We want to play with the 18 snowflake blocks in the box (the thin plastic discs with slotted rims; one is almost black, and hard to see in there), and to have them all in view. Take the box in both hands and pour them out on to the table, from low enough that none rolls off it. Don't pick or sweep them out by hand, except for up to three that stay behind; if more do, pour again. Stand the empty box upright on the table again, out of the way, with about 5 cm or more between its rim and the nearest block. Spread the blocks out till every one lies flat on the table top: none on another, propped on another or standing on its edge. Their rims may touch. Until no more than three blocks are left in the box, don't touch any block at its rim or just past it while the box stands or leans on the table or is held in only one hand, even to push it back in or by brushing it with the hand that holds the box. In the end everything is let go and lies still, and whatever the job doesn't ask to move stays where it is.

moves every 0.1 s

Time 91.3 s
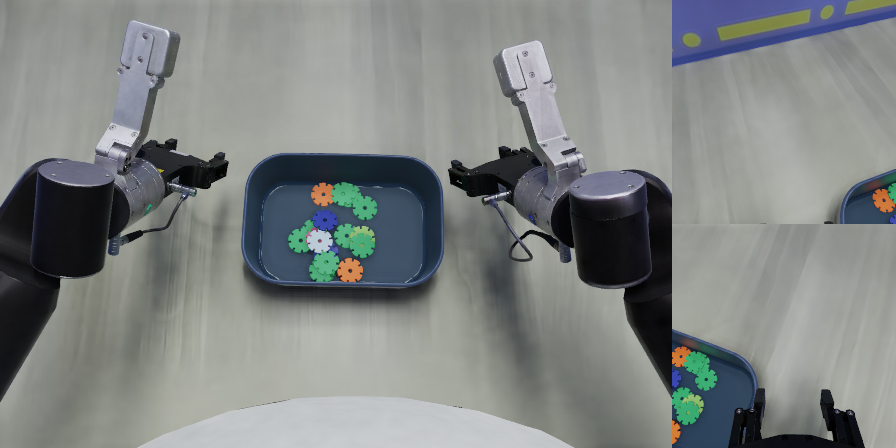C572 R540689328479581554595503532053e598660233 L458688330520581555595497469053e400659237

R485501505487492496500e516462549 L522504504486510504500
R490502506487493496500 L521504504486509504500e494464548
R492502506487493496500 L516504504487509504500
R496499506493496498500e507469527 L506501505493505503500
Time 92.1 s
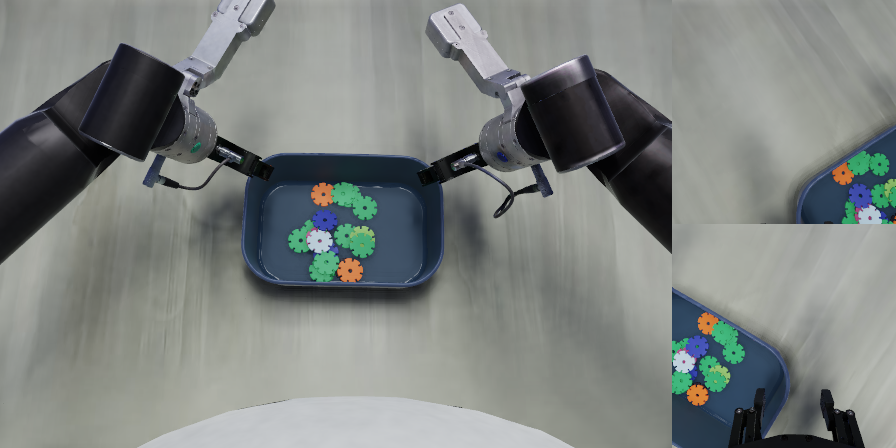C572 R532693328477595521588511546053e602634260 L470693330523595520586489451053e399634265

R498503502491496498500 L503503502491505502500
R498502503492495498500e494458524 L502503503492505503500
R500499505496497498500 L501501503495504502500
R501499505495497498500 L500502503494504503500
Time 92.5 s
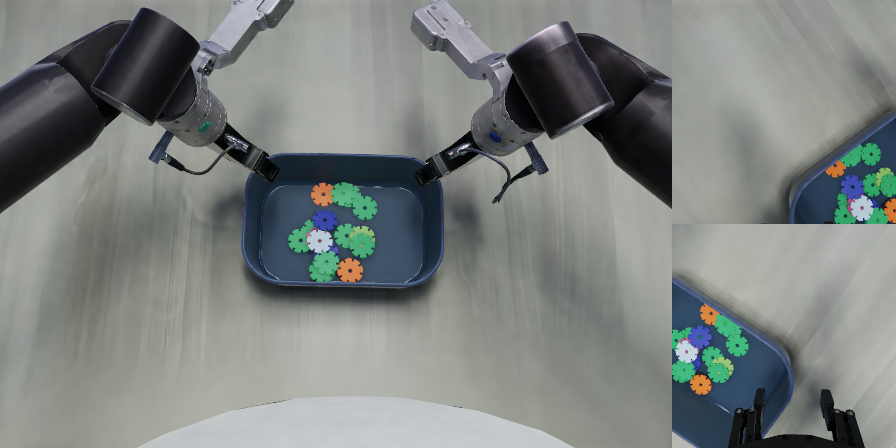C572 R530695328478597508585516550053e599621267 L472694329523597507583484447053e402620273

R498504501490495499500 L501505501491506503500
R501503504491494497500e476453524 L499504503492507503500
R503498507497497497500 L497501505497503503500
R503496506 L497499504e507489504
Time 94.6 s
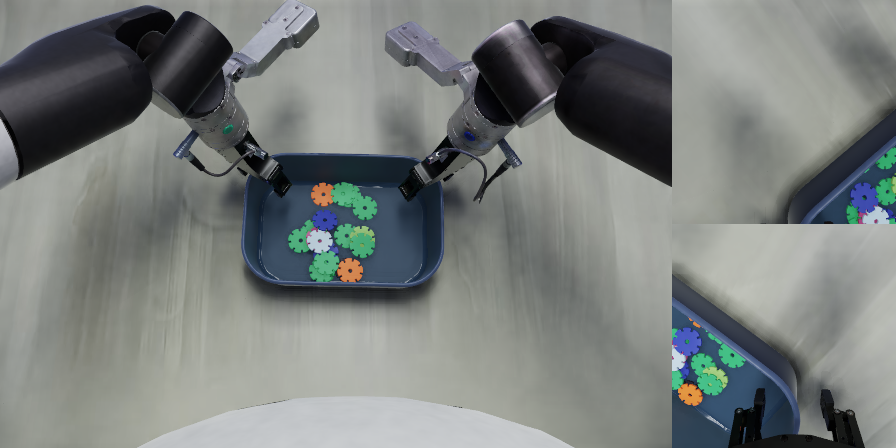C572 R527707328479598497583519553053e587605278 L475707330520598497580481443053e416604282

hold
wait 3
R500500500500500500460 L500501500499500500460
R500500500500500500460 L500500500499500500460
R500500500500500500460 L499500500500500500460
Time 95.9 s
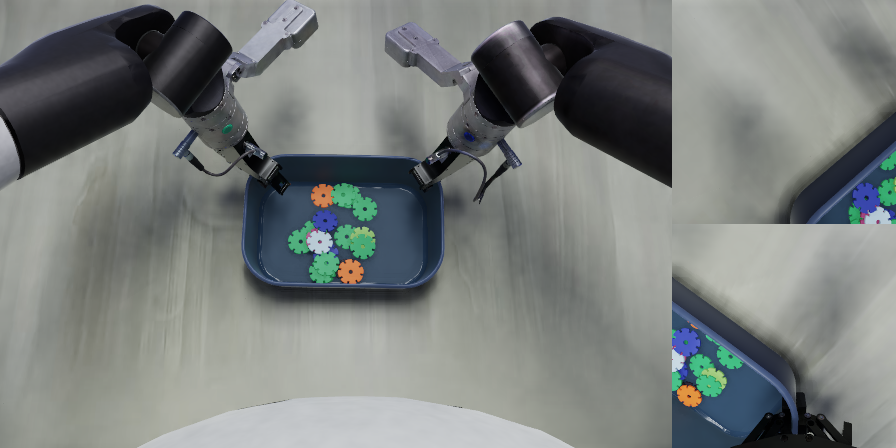C572 R527706328480598498583518553005e587605277 L474706329520598496580481443006e415604281

R500479503504500500496 L500479503504500500495
R500473507508500500496 L500473506508500500495
R500472508510500500496 L500473508511500499495
R500472507512500500496e513478490 L500473507512500499495e486476491
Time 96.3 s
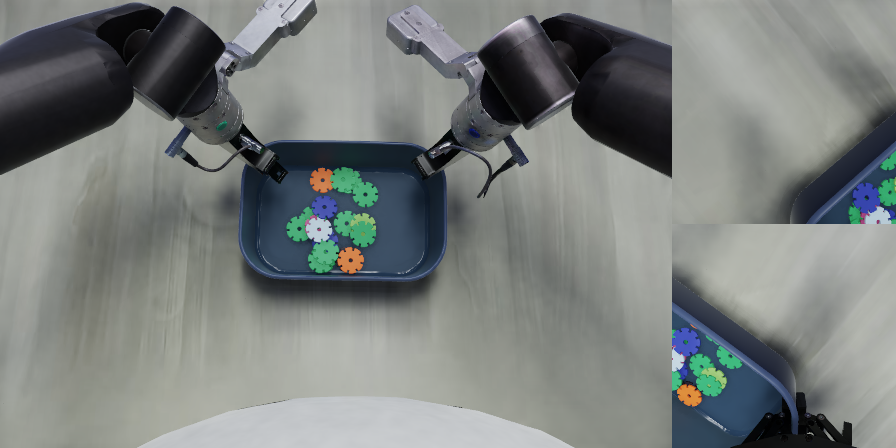C572 R527697330480598509583512555005e591600275 L474697332520598508580488441006e410598279

R500472507513500500496e513479488 L500472507513500499495e486477490
R501482504508499500496 L500482504508500500495
R500493501 L500494501
hold
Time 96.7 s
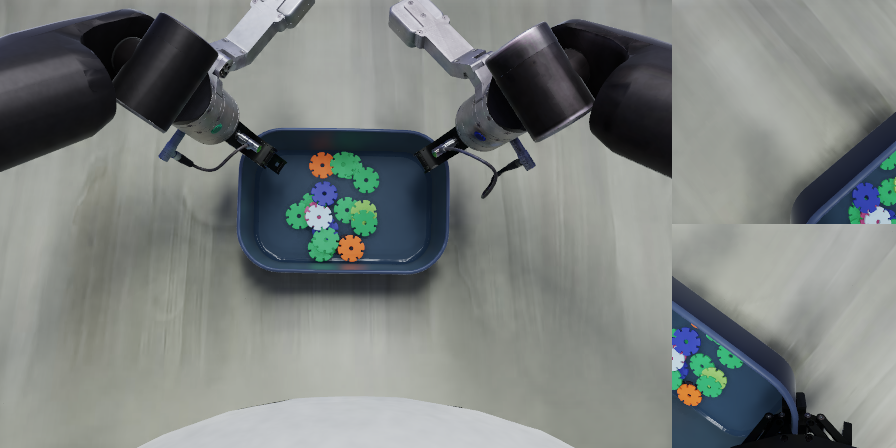C572 R527692332480596517582507556005e594595272 L474692333520596517580493441006e407593277

R500498501
R500498501
hold
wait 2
R491494502505500500496 L491494501505500500495
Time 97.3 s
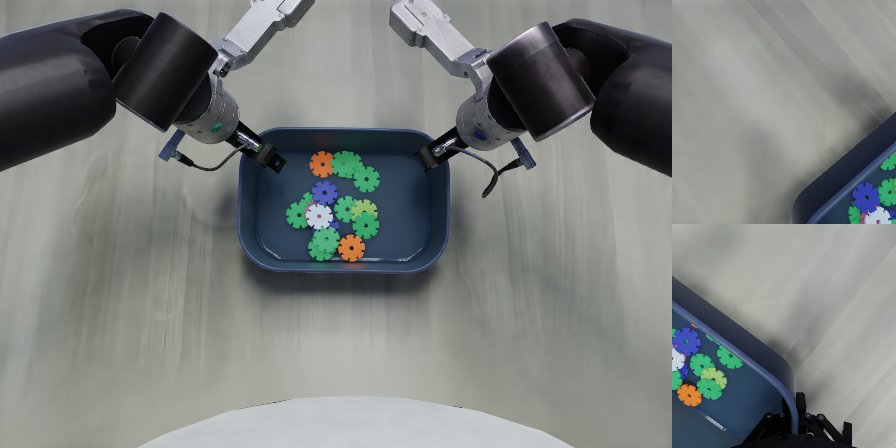C572 R527691332480596519583506556005e594595272 L474691333521596518580494440006e406593276

R481488503510500500496 L481488502509500500495
R472485503513500500496 L473484503513500499495
R468484505515500499496 L468484504515500499495
R476489502511499499496 L476489501510499499495
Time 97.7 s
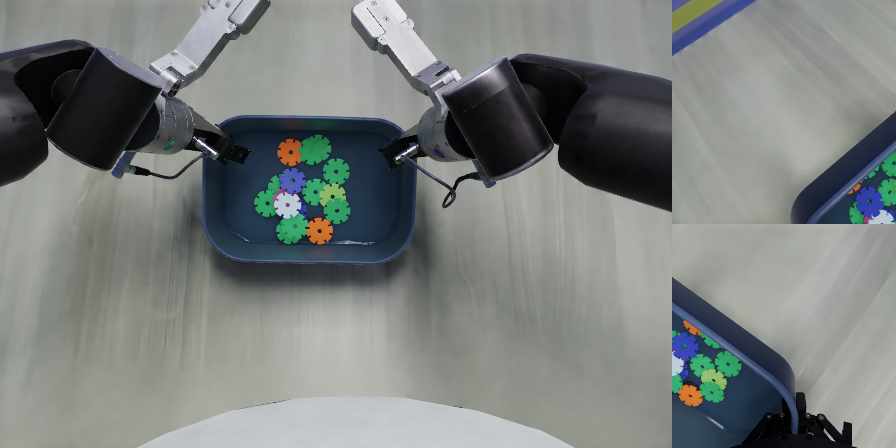C572 R517685334481591536583495556005e592594273 L464685335521591536580505440006e394591268

R476490504512499500496e494507505 L476490503511499500495
R471488507516499500496e490510508 L471488507516500500495
R477494502510499500496 L478494501510499500495e477510478
R477496502511499500496 L478496501510499499495e478513477
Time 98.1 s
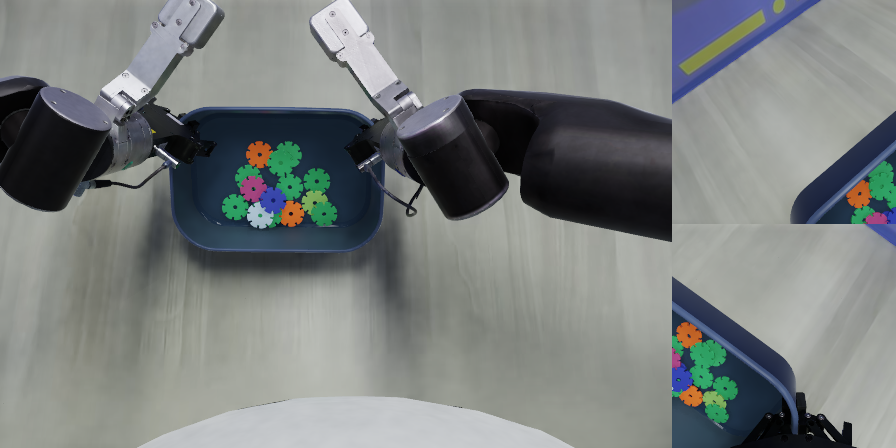C572 R507681337481582553583484554005e588596276 L454681338521582553580516442006e385593259

R472493508516499499496 L472493507516499499495
R469495506517499499496 L469495505517499499495
R471497505518499500496 L471497505517499499495
R474500504517499500496e478520511 L474500503516499499495
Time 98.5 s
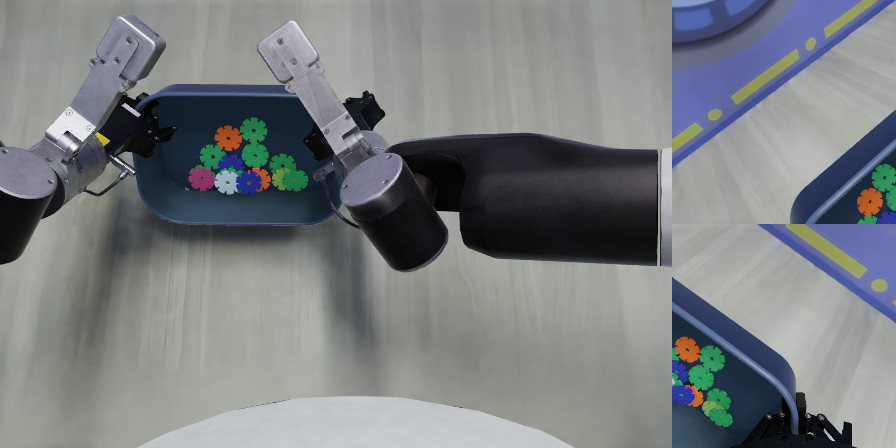C572 R496677341481565574582470548005e580600281 L443677342522564573580531449006e377598248

R476502504517499499496e477522510 L476502502516498500495
R480503503517499499496 L480503503517498500495
R483505502517499499496 L484504502517499500495e494520487
R487506501517499500496 L488506500517499500495e496522492
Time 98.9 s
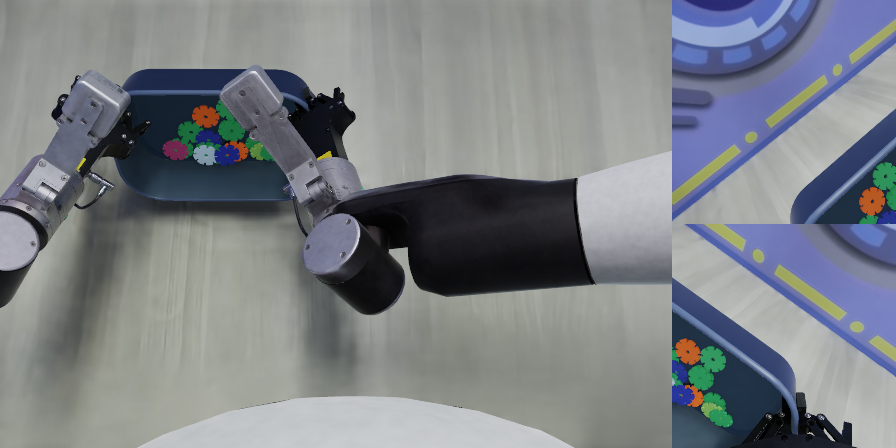C572 R489676344481542588582458538005e571608284 L436676344521542588581544460006e374604243

R491506500517499499496 L491507499516499499495
R497507498517499499496 L497508498516500499495
R501507497518500499496 L501507497517500500495
R507508494518500499496e524575478 L507508494517500500495
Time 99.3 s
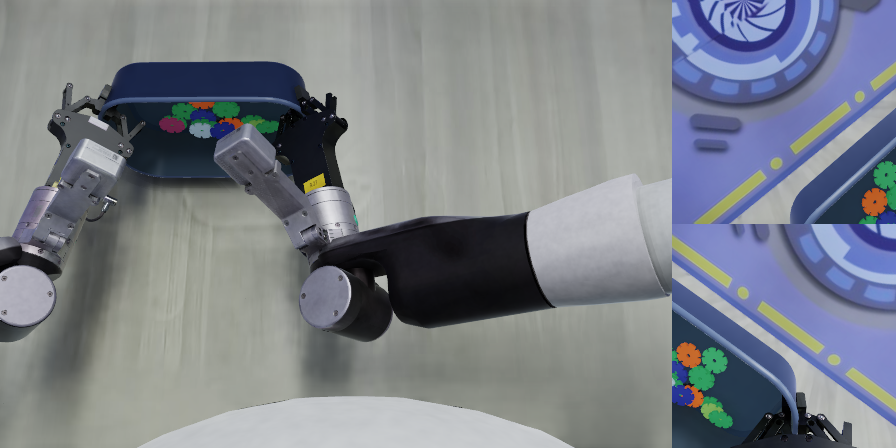C572 R487674344479515597581447526005e567619283 L434675344520515597582552475005e376611246

R512511491516501500496 L513509492516500500495
R525516500508502502496 L524509501509501500496e515526518
R530514510502502501496 L530507512503501500496e516522517
R530502518503501500496e525509485 L531498519504501499496
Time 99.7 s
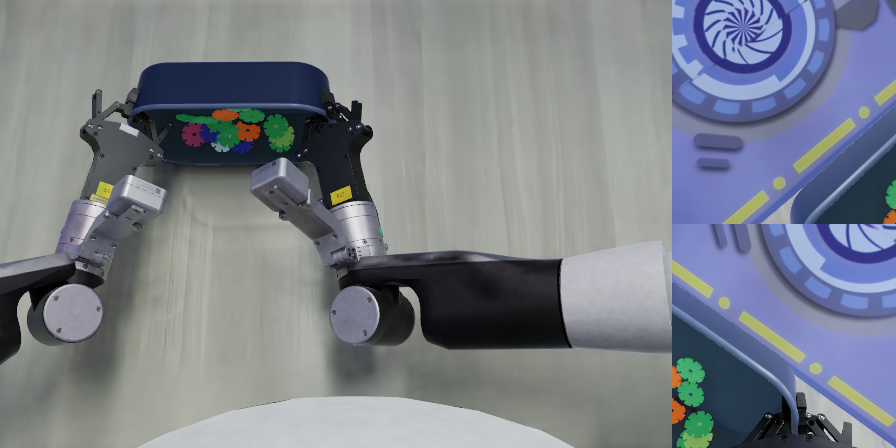C572 R496676346479501598581445518005e578636275 L442678346520503598581556482005e382620253

R529501518503500499496e526512483 L530498518504501499496
R532504517502501500496 L531500518504501500496
R531503518503501500496 L531499518504500500496
R530502518504501500496 L531499518504500500496
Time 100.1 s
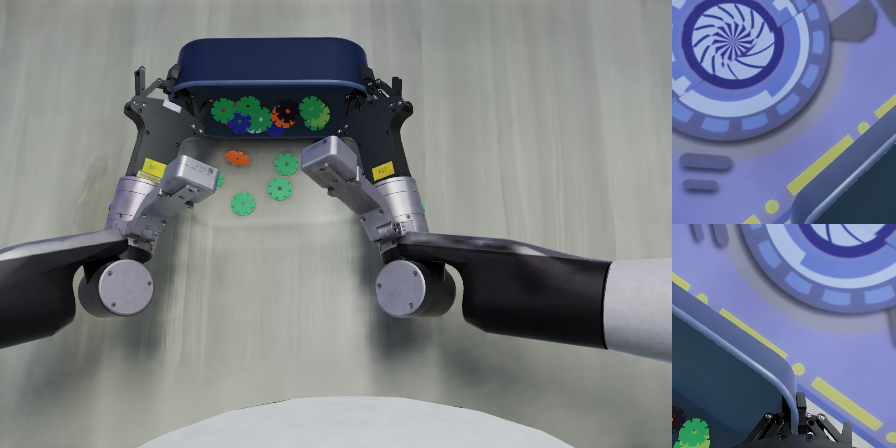C572 R507677354479497598582445515005e586638270 L454677354520497598581557485005e390626262

R529502518503501499496e515506487 L530499518504500499496e520520511
R529502518503501499496e515508486 L530499518503500499496e520521508
R530504516503501500496 L530500517503501499496
R529503517503501500496 L530499518504501500496
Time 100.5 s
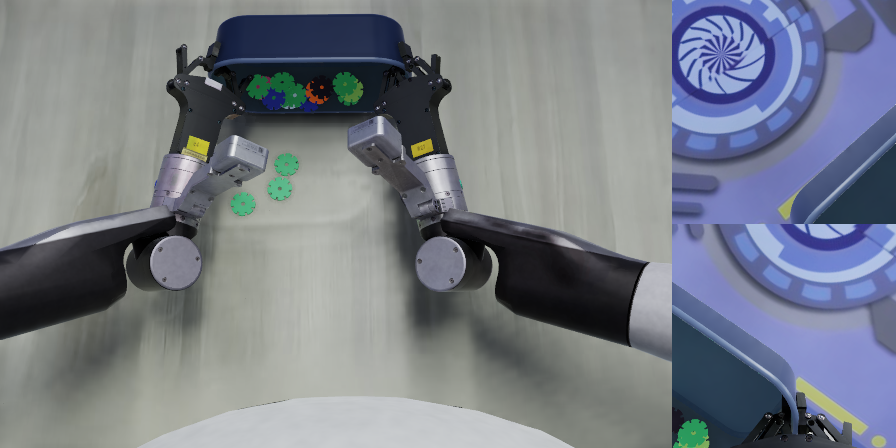C572 R518676361480492598582444512005e591639266 L465677361520492598581557488005e399632266

R529502518503501500496 L530499518504500500496
R529501518503500499496 L530499518504500499496
R529501518504500499496e506504492 L530499518503500499496e528517506
R529501518504501499496e504506493 L530499518503500499496e528518504
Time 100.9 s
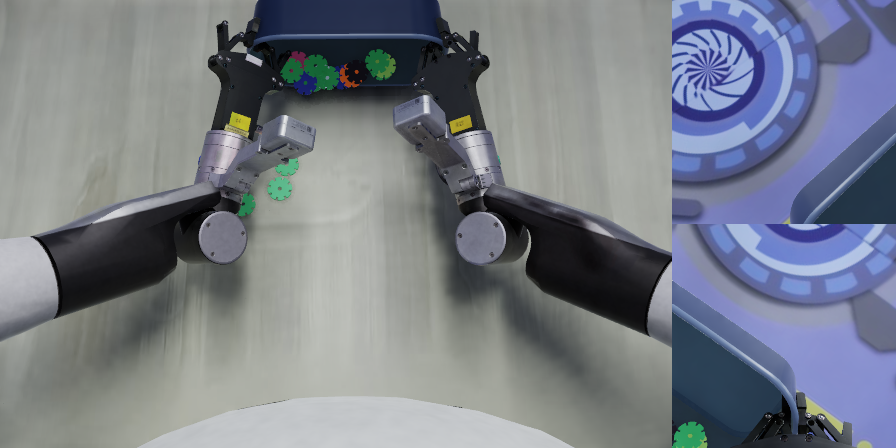C572 R530676369479486597581443509005e594639264 L476677369520487597581558491005e410638271

R530504517503501500496 L530501517503500499496
R523499510503500500496 L524496510504500500496
R516494503504501500496 L517491503504501500496
R513493501504501500496 L514490500504501499496
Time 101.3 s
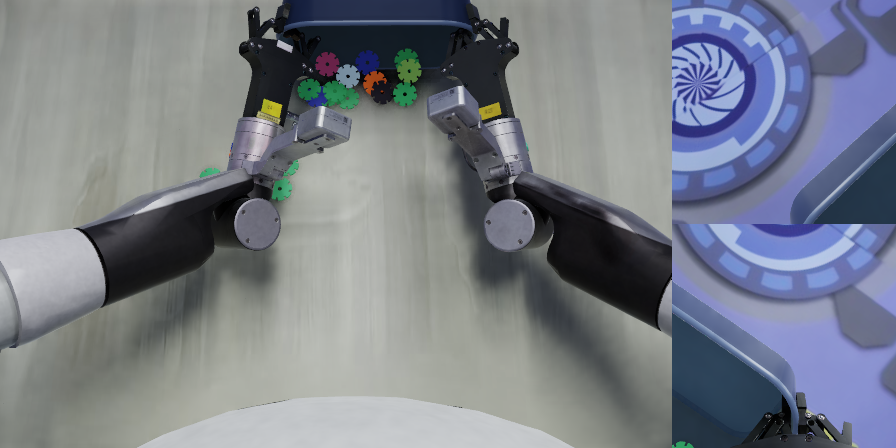C572 R538674372480481596582443506005e596638263 L484675373520482596581558494005e418640272

R514492501504500500496 L515490500504500499496
R509485509494500499496 L510483509495500499496
R503479517484501499496 L504477517485500500496
R499470518483500501496 L500468519483501499496e476475504
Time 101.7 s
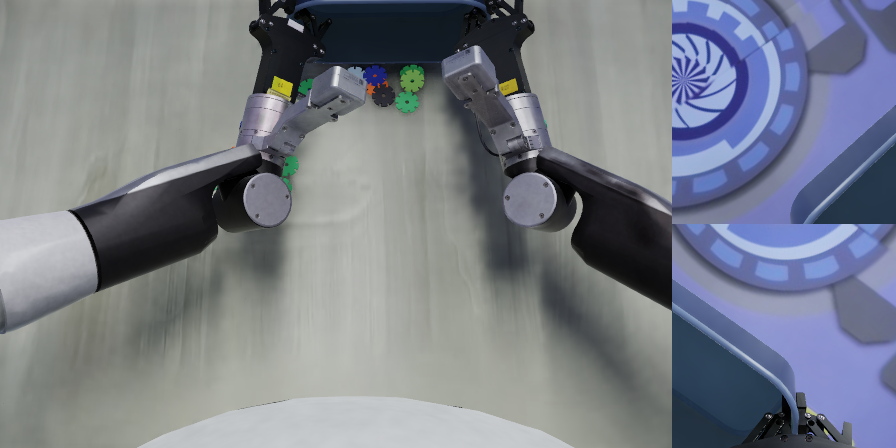C572 R540670377480496598581443514005e600632263 L487670377520495598581557486005e417636274

R498472515484500501496 L499470516483500499496e480478503
R496477512483500500496 L497476512482500499496
R495478510483500500496 L497477510483500499496
R495481507483499501496e503486501 L496479507483500499496
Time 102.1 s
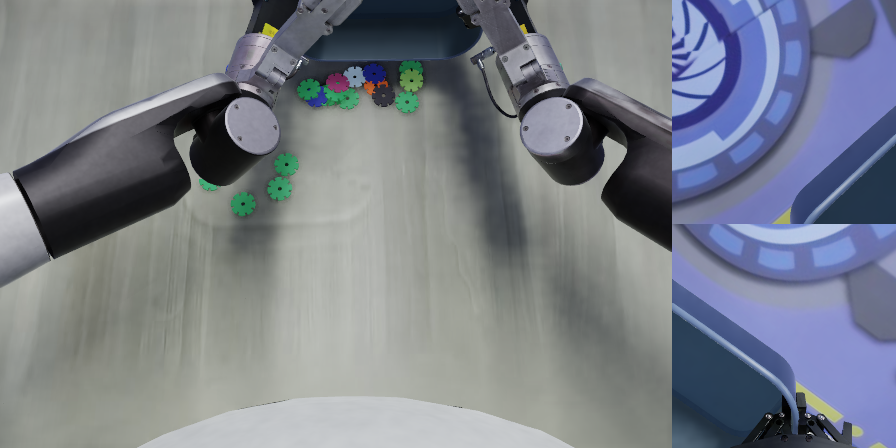C572 R539663381480523595581449529005e604622263 L486663381520523595581551471005e410626276

R495484505483500501496e500489503 L496482506483500499496
R494488502483500501496 L495486503483500499496
R493490501483500500496 L494488502483500500496
R492493499483500500496 L494491500483500500496
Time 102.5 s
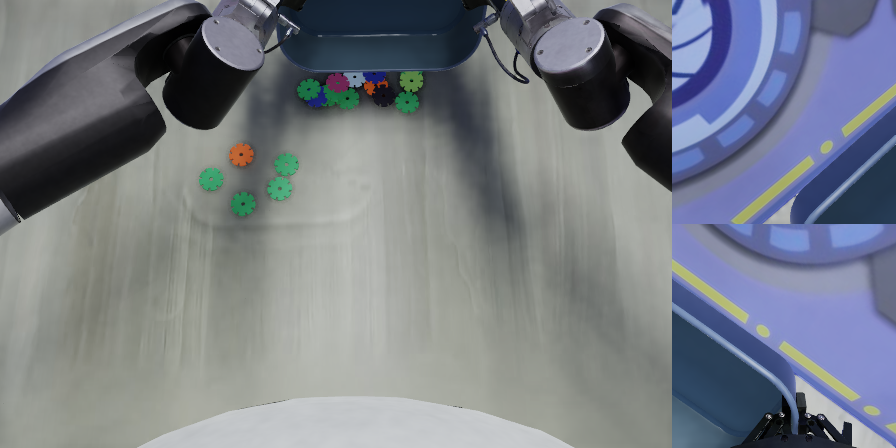C572 R537660381480548585581459541005e603617266 L484661381521548585581541457005e409618277

R492495498482500500496 L494493499483499500496
R493498497482500501496 L494496498482499500496e507490505
R493499497483500501496 L494497498483499499496e509490506
R493503495482500500496 L494502496482499499496
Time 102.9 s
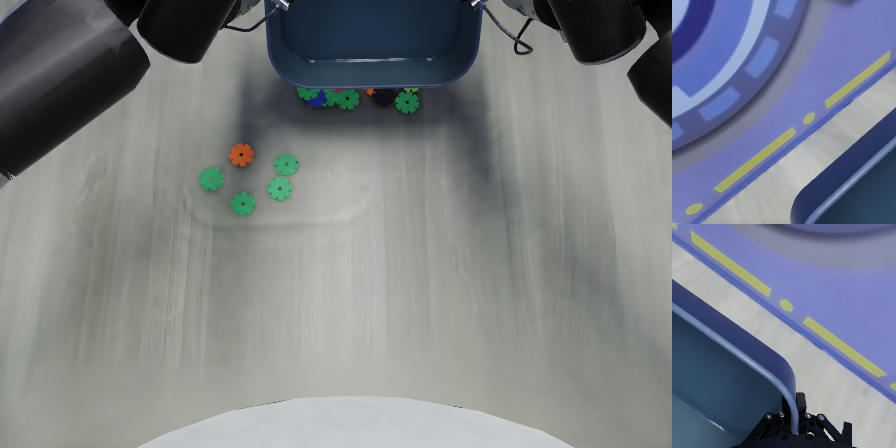C572 R535661379480570569582473551005e597611271 L482662378521570568581527448005e412613280

R493505494482500500496 L494503495482499500496
R493507494482500500496 L494505495482499500496
R494509494482500500496 L495507495482500500496
R495510494483500500496 L496508496484499500495
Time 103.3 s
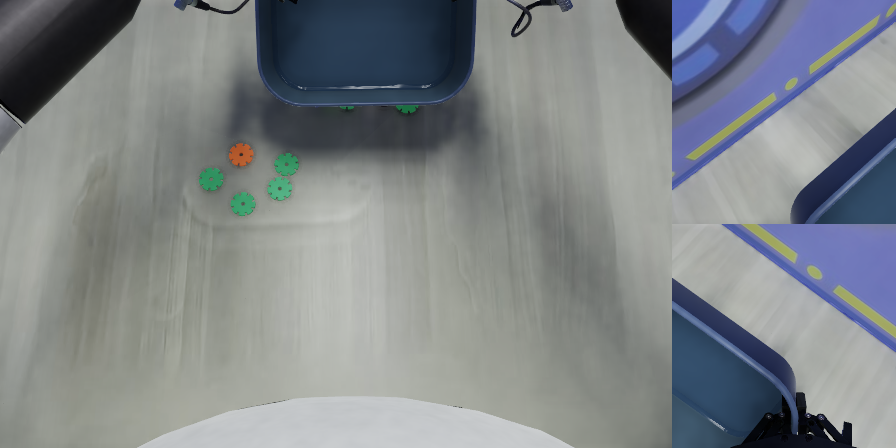C572 R533665375480586547582488557005e588606277 L480666375521586547581511443006e419607283

R497509496486500500496 L497507497487499500495e524478507
R497508496488500499496 L498506497489500501495e523478505
R497506498490500499496e477483509 L497503499491500502495
R499507498492500499496e477484508 L499504499492500501495
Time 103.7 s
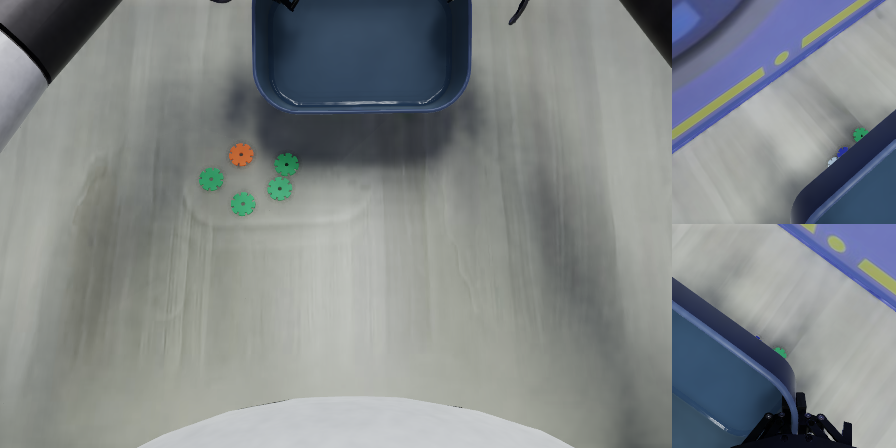C572 R532668373479593532582498558005e578601281 L479669373521593532581502442006e428601285

R500506498492500499496 L500505499492499500495
R499507498492500499496 L500505499492499500495
R499506499494500499496 L500504500494500501495
R499504499497500500496
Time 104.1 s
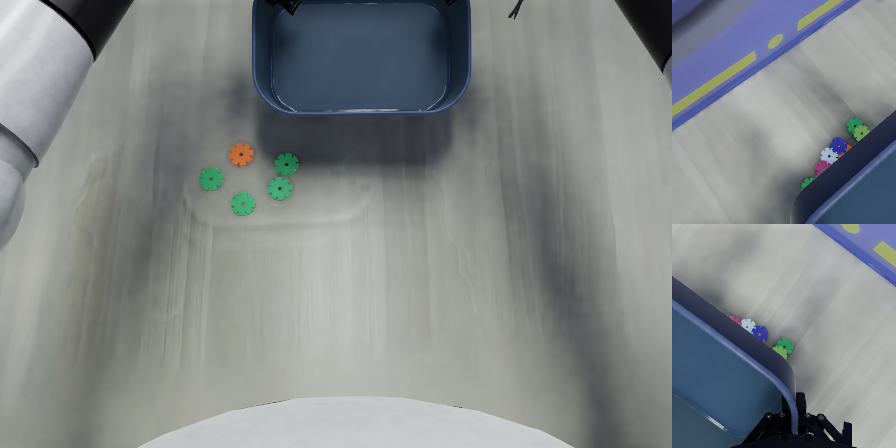C572 R532671373480595523581503558005e571599283 L479671372521595522581496442006e438600286

hold
Re496497501
Re496497501
hold
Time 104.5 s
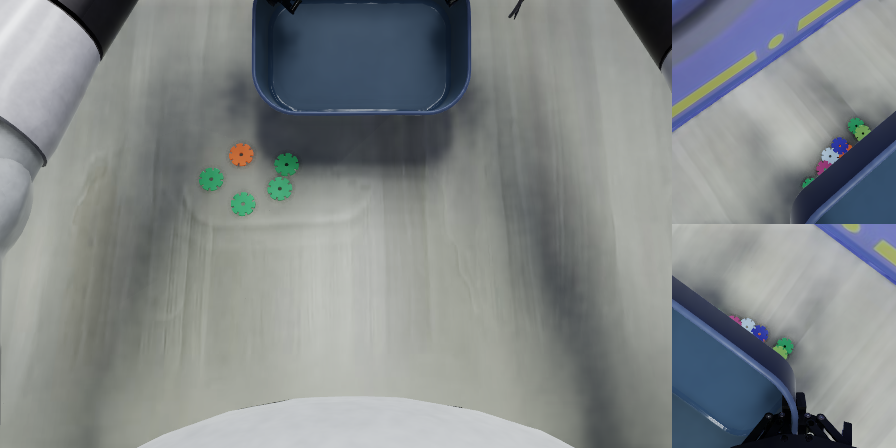C572 R532671373480595523581504558005e570598284 L479671373520595522581496442006e439600286

hold
hold
hold
R498501487 L499501487
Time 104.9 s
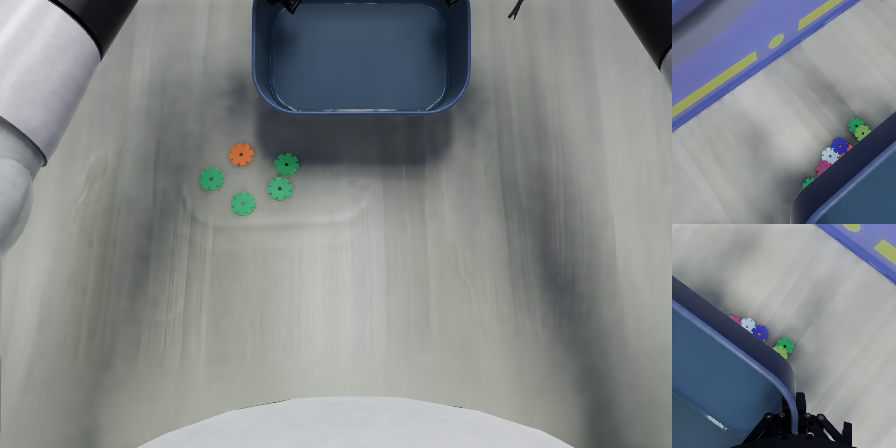C572 R532671372480595523582503558005e571599283 L479671372519596522581497442006e437600285

R497502476 L497502475
R495501467 L496502466
R495502465499500501496 L495503463
R495503467e525493488 L496504466498501499495
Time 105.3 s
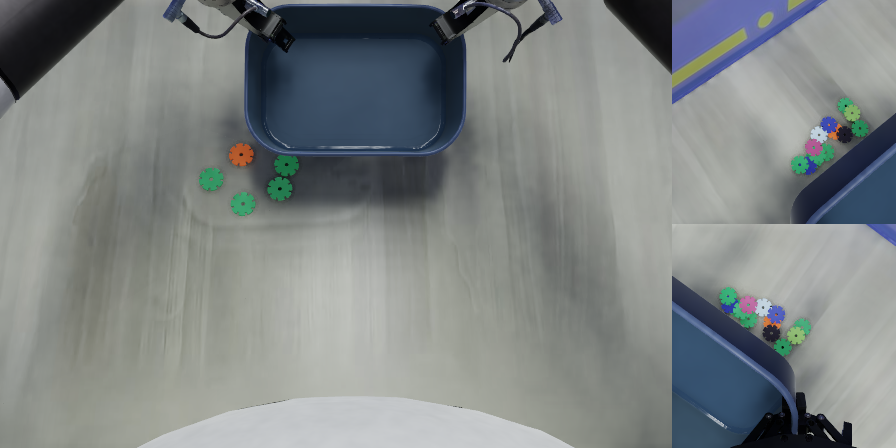C572 R530672359480596522582504557005e584599279 L477672359519596522582497442006e420598283

R496505467498499501496e521488488 L497505466e473489490
R499504466 L499505464498500499495e476484489
R496504469499500500496 L496503467
R496505468498500500496 L497505467498501500495
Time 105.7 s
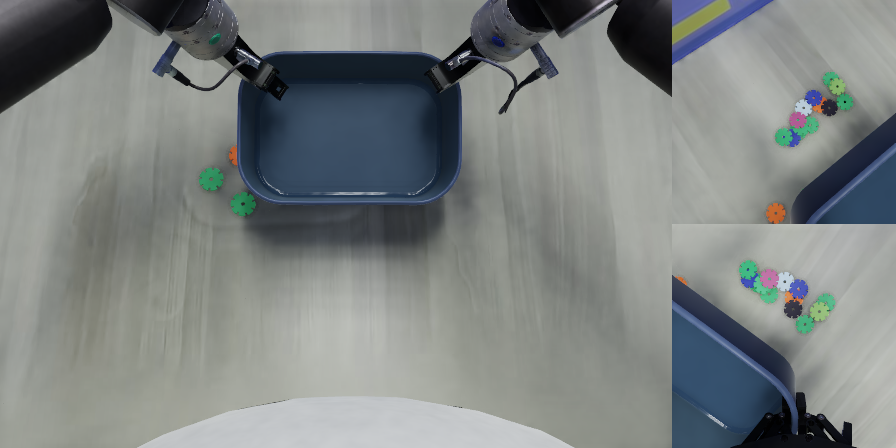C572 R528674345480596519582505557005e592596274 L475674346519596520582495443006e410594278

R496506466498500500496e512486489 L497507465497501499495
R497507468498500501496e510483490 L498507467e486487490
R498506469498500500496 L498507467497500499495e488486491
R497508468497500500496 L497507466496500500495
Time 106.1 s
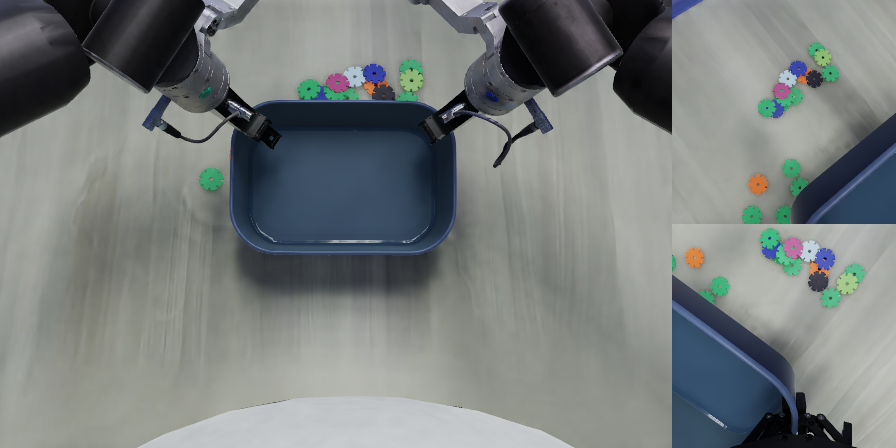C572 R527678332480597515582508557004e596592271 L473678332520597516582493443006e404591275

R497509469497500500496 L498508468496500500495
R497510469496500500496 L498510468496501499495
R497512468495500500496 L498512467496500499495
R497512470496500501496 L498512468495500499495
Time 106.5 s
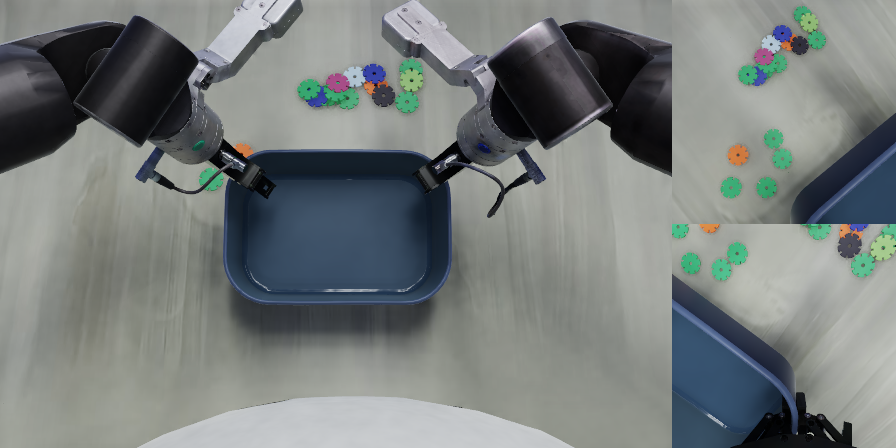C572 R525682319480598510581511557004e598592269 L472682319520598510582489443006e399591272

R497514470495500501496e503495496 L498513468495500499495
R497516468494501500496e501495498 L499516467494500499495e494499496
R498516470495500499496 L499516469494500500495e496499497
R498517472495500500496 L498516470495500500495
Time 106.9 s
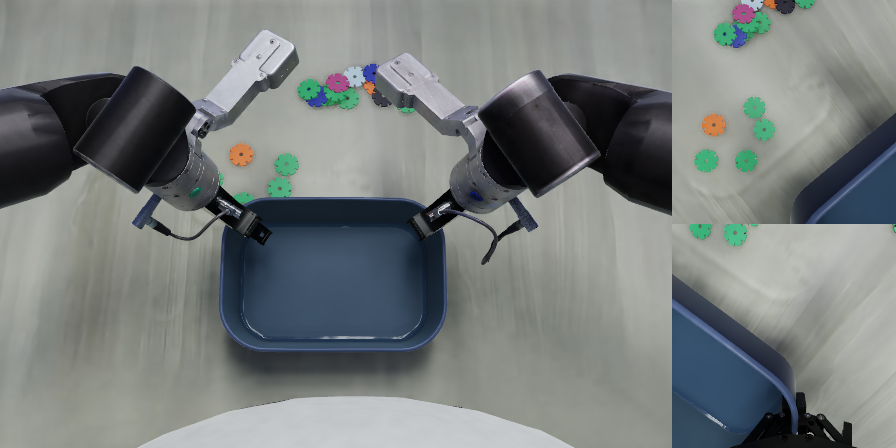C572 R524688307480598503581515556004e599592268 L471688307520598503582486444006e397591270

R497521470495501501496 L499520469495500499495
R498521471495501501496 L499520470494500499495
R499521477496500500496 L500521475496500499495
R499521483 L500520481
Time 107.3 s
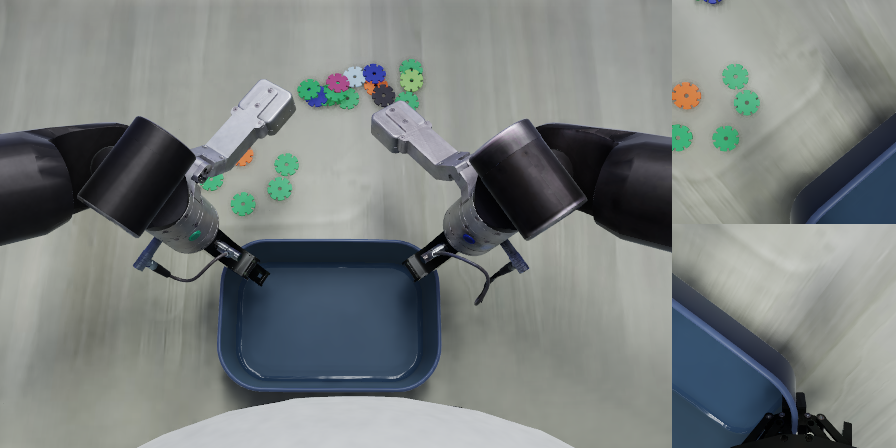C572 R523696297480598498581518555004e600595268 L470696298520598499582483445006e395595269

R499519484 L500518483
R500516487 L501515485
R500510492 L501509490
R501509495 L501508494
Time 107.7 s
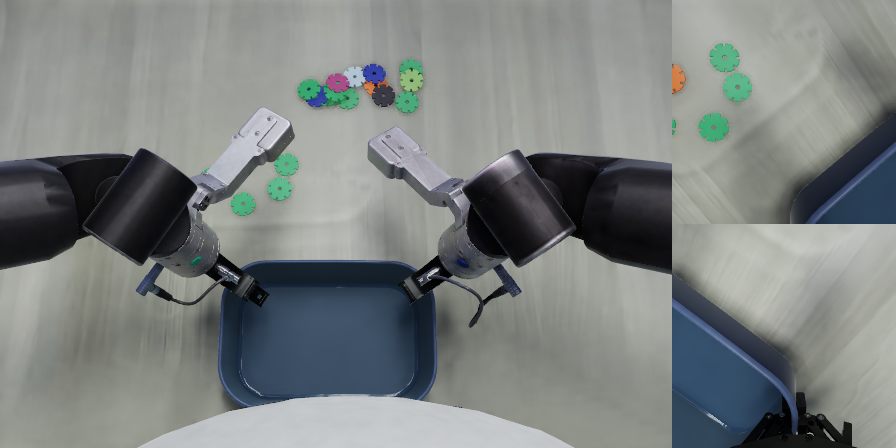C572 R523701294480598497581518556004e600597269 L470701294520598498582482445006e394598269

R501510498 L502508497
R501510497 L502509496
R501509498e502510500 L502508497
R500509498e502511500 L501508497e499511500
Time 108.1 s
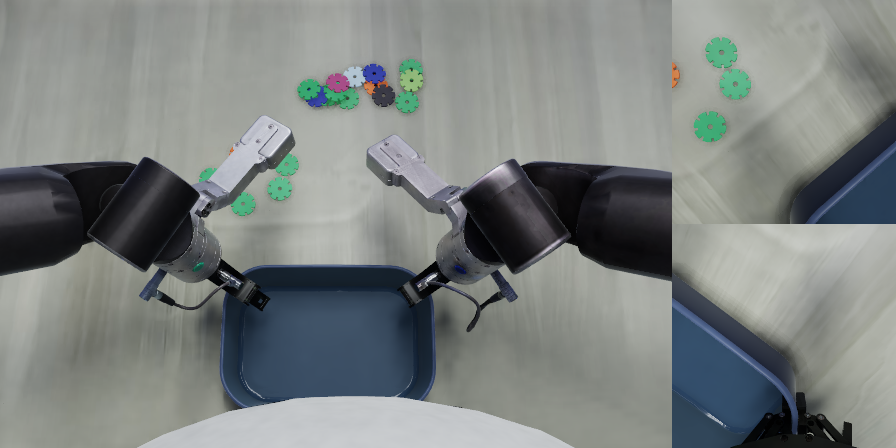C572 R523705293480598497581518556004e599600269 L470705293520598498581482445006e394600269

R500509498 L502508497e499512500
R501508498 L502507497
R501505500 L502504498
R500503500 L502502499
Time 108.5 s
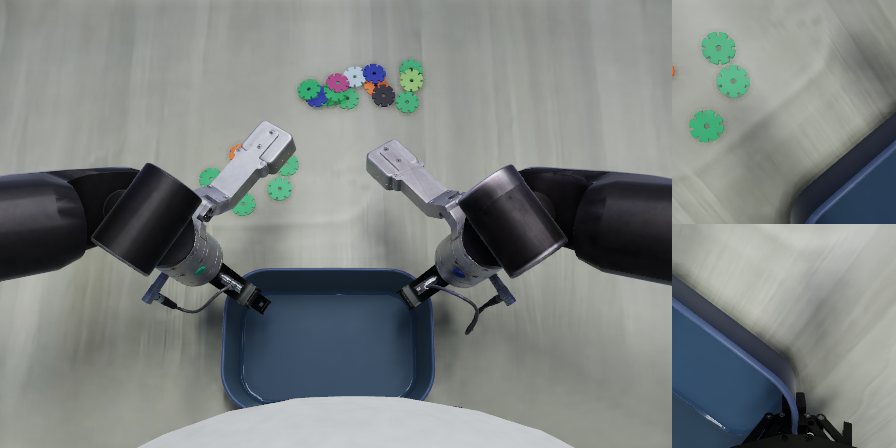C572 R523706293480598497581518556004e600602269 L470707293520598498581482445006e394602269

R501502499 L502501499
R501502499 L502501498
L502501498
L502501499
L502501499
L502501498
L502501498
R501502499499501500522 L502501499499500500520
R501502499499501500522 L502501499499500500520
R501501500500501500516 L501500498499500500515
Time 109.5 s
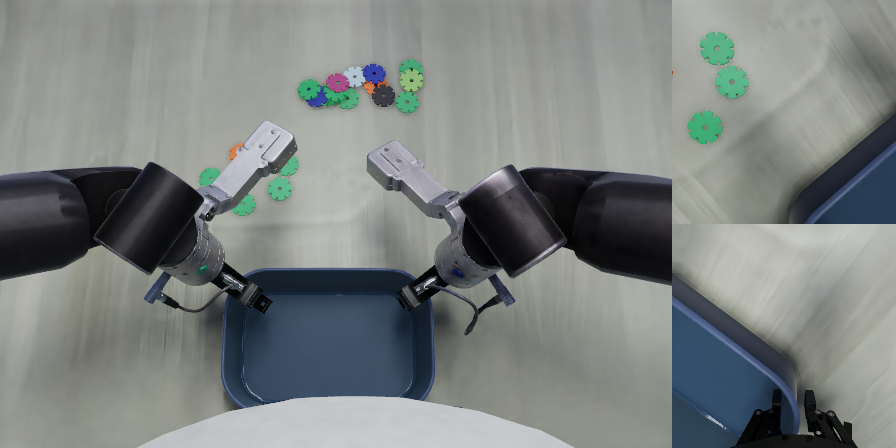C572 R522707292480598497581519555023e600602269 L470707293520598497582482445022e395602270

hold
hold
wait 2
R501497500 L499497500
R501494500 L498494500
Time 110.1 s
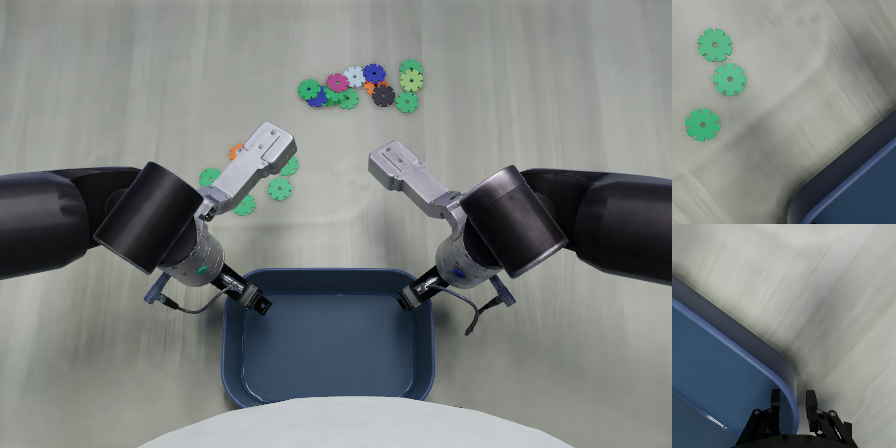C572 R523706292480598497582519554024e600601269 L470706292520598496582481445024e394602269

R503487501 L497487502
R504481502 L496481502
R504477504 L496477503
R503476504 L496477503
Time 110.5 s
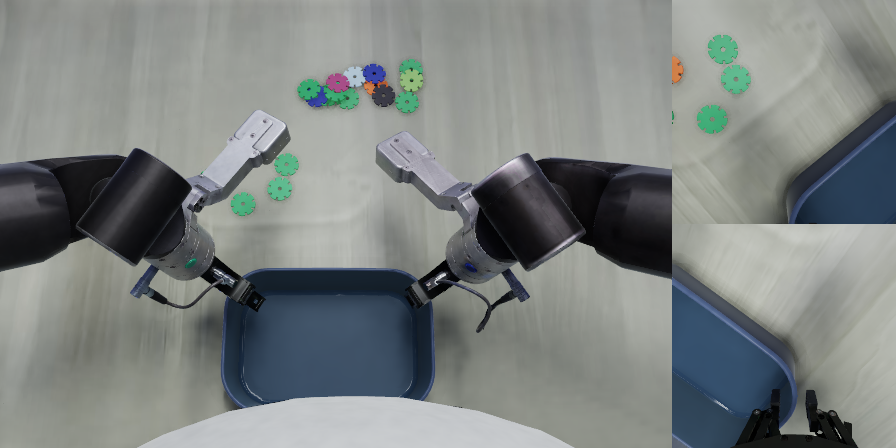C572 R525699292480598496582519554024e603598266 L468699292520598496582481445024e392598267

R503475520507498503500 L494476519506502499500e489495489
R503474536514496505500 L492476535511504497500e488498488
R504480539513498505500e513506487 L492482538510503497500
R504487534509498504500e509508492 L489488536507502498500
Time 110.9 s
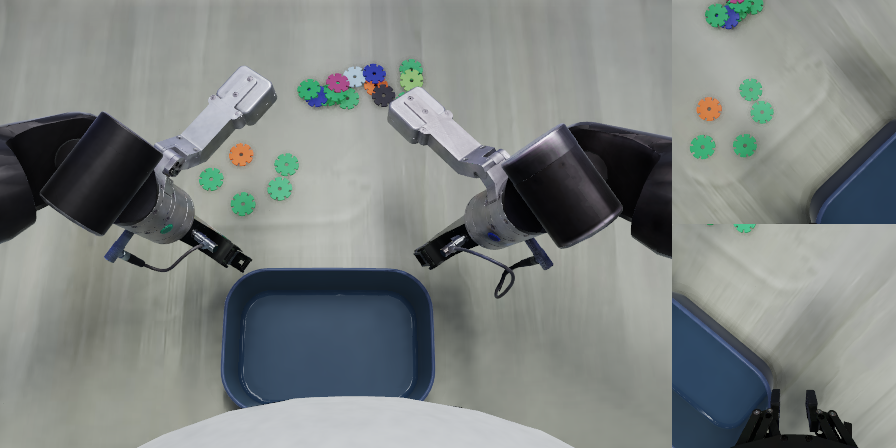C572 R526691305475596510578514561024e607598262 L465691304523597507578486439024e389597264

R505493529507499503500 L491492531506501498500
R505493530507499503500 L490494531506500499500
R505493533507499503500 L489495532505501499500
R505494531506499503500 L489495530505501499500
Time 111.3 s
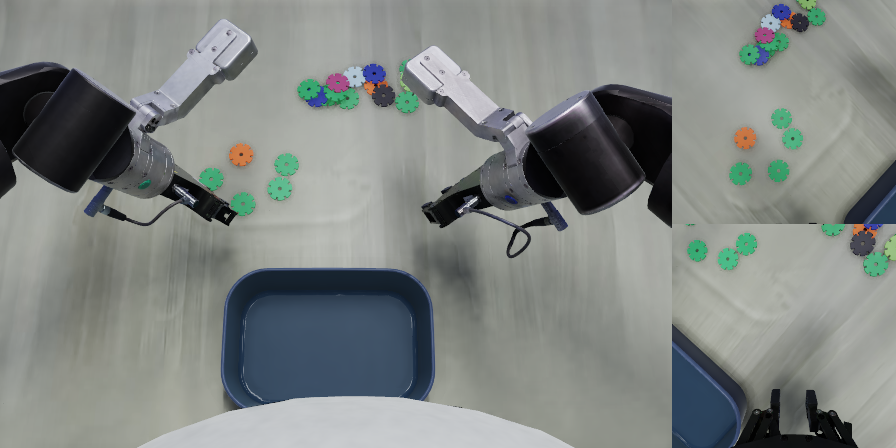C572 R528688317471594519576511564024e608599261 L461688318525596514576489436024e388598263

R505495531507499503500 L489496530505501499500
R505495534507499503500 L489496533505502498500
R505495531506499503500 L490496530505502499500
R504494531507499503500 L491496530505501499500e506493505
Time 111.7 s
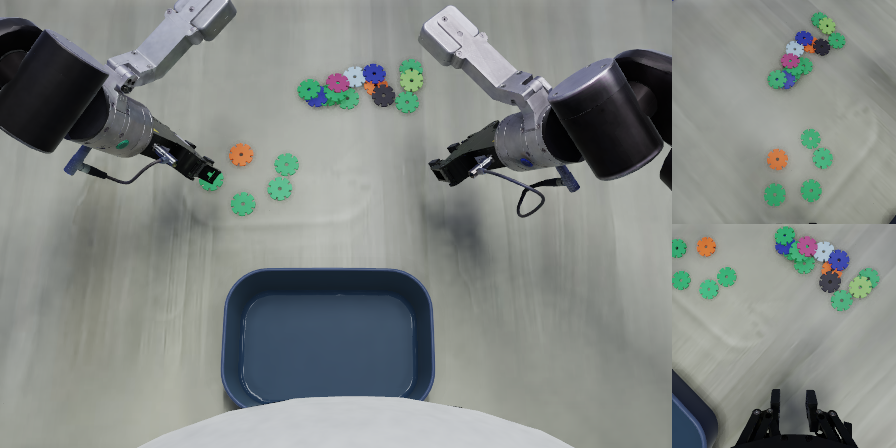C572 R531687330466590527574508567024e608600261 L457687330528594520574493433024e388598264

R504494531508499503500 L492495531505501498500e507493506
R504494529507499502500 L490494530506501500500
R502496517504499501500 L494496519504501500500
R500495514504499502500e500506500 L497495514503501499500
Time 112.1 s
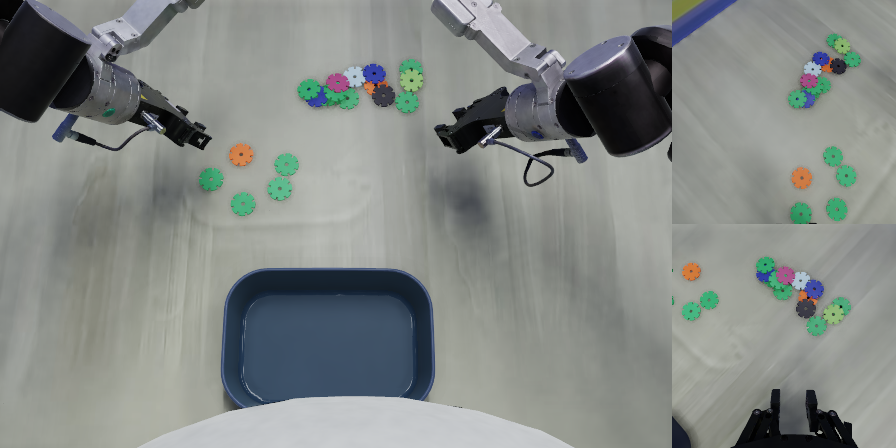C572 R532685340463586535573504568024e607601262 L455685340530592526573496432024e390596265

R500494515504498502500e501507500 L497494515504501499500
R501495514504499502500 L498494515504501499500
R501495512504500502500 L498495511503501500500
R500496509503500502500 L498496509
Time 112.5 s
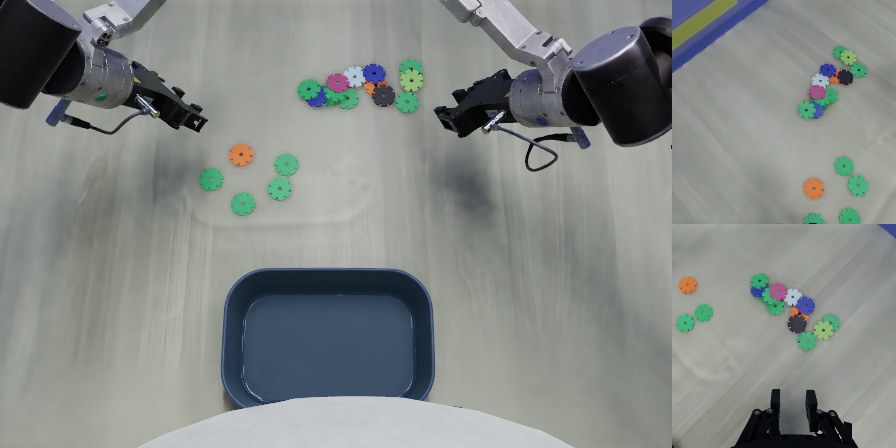C572 R532683345461583539572502570024e607602262 L454683344531591529572498431024e391596266

R501496508502499501500 L499497509502501500500
R501496507502499501500 L499497509
R500496508503500501500 L498497507502501499500
R500496508 L499496508
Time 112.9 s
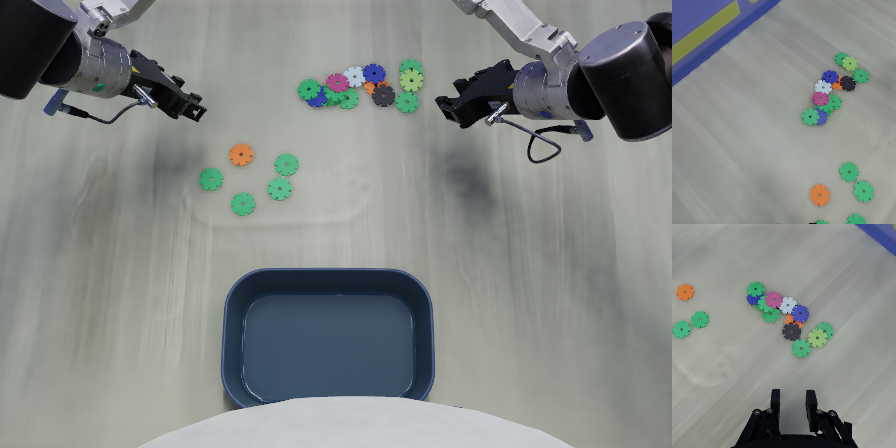C572 R533682347459582541571501570024e607602262 L454682347532590531571499429024e391596266

R501497506502500501500 L498498506
R499498503 L499498503
hold
hold
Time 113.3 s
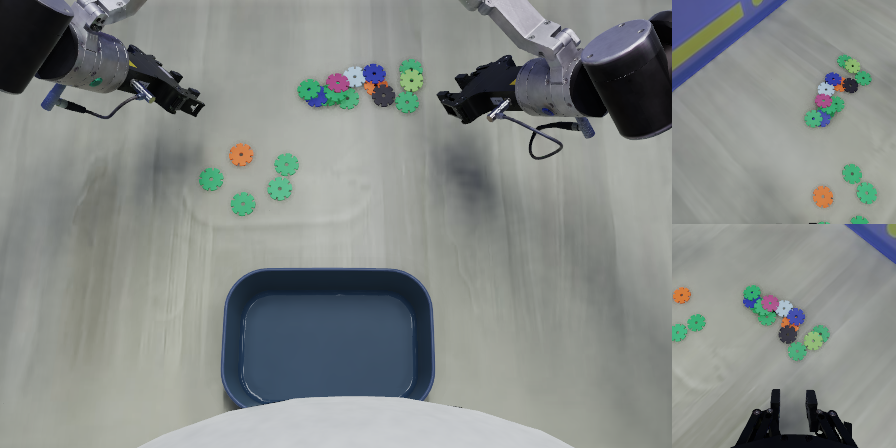C572 R533681348459581542571500570024e607603262 L453681348532589531571499430024e392595266

hold
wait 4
R492507504500501500476 L500500500501500500476
R484514508501503500476 L500500500501500500476
R477521509501504501487 L500510502502498499487
